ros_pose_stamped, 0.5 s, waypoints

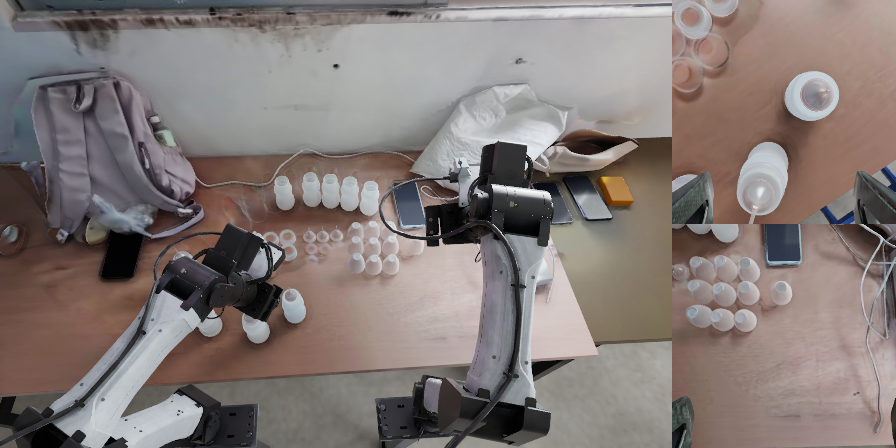R 267 -276 325, 48 -2 -88, 0 -100 2, 98. L 214 99 195, 33 -21 -92, -54 -84 0, 69. Camera -116 -43 933, 55 -2 -83, -5 -100 -1
right_pose: {position: {x: 0.2673, y: -0.2759, z: 0.3253}, orientation: {x: 0.969, y: 0.002, z: 0.248, w: 0.010}}
right_gripper: {position: 0.0982}
left_pose: {position: {x: 0.2145, y: 0.0995, z: 0.1948}, orientation: {x: 0.940, y: -0.274, z: 0.193, w: 0.056}}
left_gripper: {position: 0.0692}

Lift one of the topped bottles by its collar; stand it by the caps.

left_pose: {position: {x: 0.2096, y: 0.0759, z: 0.1766}, orientation: {x: 0.929, y: -0.308, z: 0.193, w: 0.064}}
left_gripper: {position: 0.0682}
